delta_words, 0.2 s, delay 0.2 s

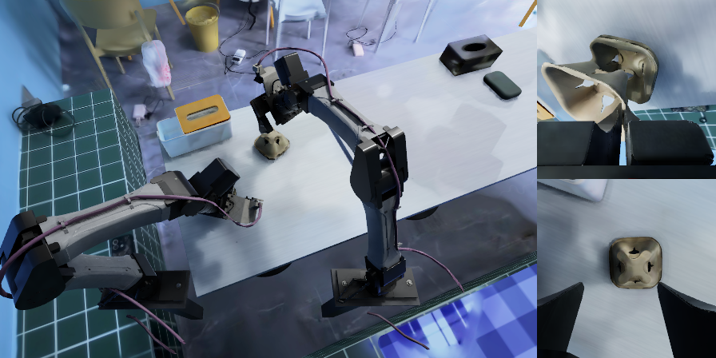R 17 709 595, -48 78 40, 73 10 68, 87. L -147 738 348, 19 90 39, -19 42 -89, 1. Camera 858, 1 87 49, 100 -1 0

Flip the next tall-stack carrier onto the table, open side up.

R down 30 away 12 tipaway 2 ccw 2 tipright 6 open 1 L left 5 up 3 away 2 tipaway 1 ccw 1 tipleft 1 close 1
